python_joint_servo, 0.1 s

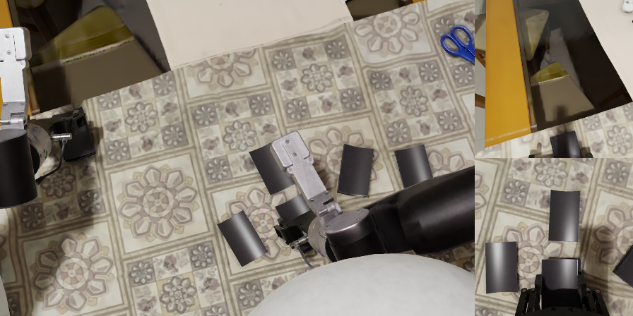R joints 86 42 -121 -127 127 -2 -64, 316 -88 43, 41 10 -91, 24 -97 0, 47. L joints -74 55 91 -94 -110 33 36, 541 251 99, 56 -8 -82, -14 -99 0, 69. Camera 110 61 1080, 30 -7 -95, -23 -97 0
right.servo_j([1.493, 0.725, -2.119, -2.218, 2.225, -0.038, -1.123])
right.gripper.move(0.047)
left.servo_j([-1.299, 0.962, 1.594, -1.642, -1.924, 0.572, 0.636])
left.gripper.move(0.069)

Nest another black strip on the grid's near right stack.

right.servo_j([1.501, 0.752, -2.140, -2.233, 2.199, -0.016, -1.101])
right.gripper.move(0.036)
